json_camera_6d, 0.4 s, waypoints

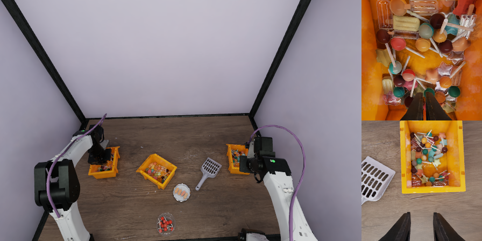R 293 196 762, 4 22 97, 99 8 -6, 21. L -396 225 893, -1 64 77, 99 -11 10, 2. Camera 873, 1 -66 -75
{"right": {"position": [0.293, 0.196, 0.762], "rotation": [0.096, -0.971, 0.218, 0.995, 0.085, -0.059], "gripper": 0.021}, "left": {"position": [-0.396, 0.225, 0.893], "rotation": [-0.153, -0.758, 0.634, 0.988, -0.112, 0.104], "gripper": 0.002}}

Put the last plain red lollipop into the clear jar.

{"right": {"position": [0.293, 0.196, 0.762], "rotation": [0.096, -0.971, 0.218, 0.995, 0.084, -0.060], "gripper": 0.021}, "left": {"position": [-0.406, 0.203, 0.893], "rotation": [-0.687, -0.607, 0.400, 0.722, -0.504, 0.474], "gripper": 0.000}}
